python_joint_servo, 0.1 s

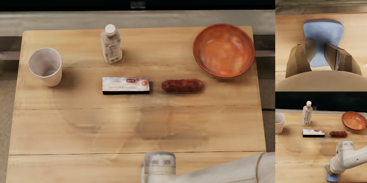R joints -14 44 61 120 -66 46 -87, 415 -58 22, 18 1 -98, 4 100 2, 62. Camera 145 -1 1326, 39 -1 -92, -2 -100 0
arm.servo_j([-0.251, 0.762, 1.062, 2.088, -1.153, 0.810, -1.526])
arm.gripper.move(0.062)

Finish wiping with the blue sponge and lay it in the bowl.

arm.servo_j([-0.351, 0.743, 0.957, 2.083, -1.119, 0.738, -1.650])
arm.gripper.move(0.056)
